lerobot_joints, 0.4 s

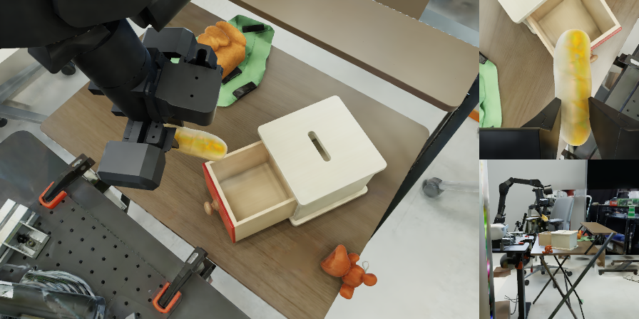R joints -1 102 94 -72 6 59, 367 -26 215, 17 -11 -98, -86 -49 -10, 19. Camera 243 -241 610, 34 29 -90, 65 -76 0
{"j1.pos": -1.4, "j2.pos": 102.3, "j3.pos": 94.2, "j4.pos": -71.8, "j5.pos": 6.1, "j6.pos": 59.0, "grip.pos": 22}

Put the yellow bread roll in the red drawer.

{"j1.pos": -13.6, "j2.pos": 122.3, "j3.pos": 121.0, "j4.pos": -87.6, "j5.pos": -7.0, "j6.pos": 71.6, "grip.pos": 15}
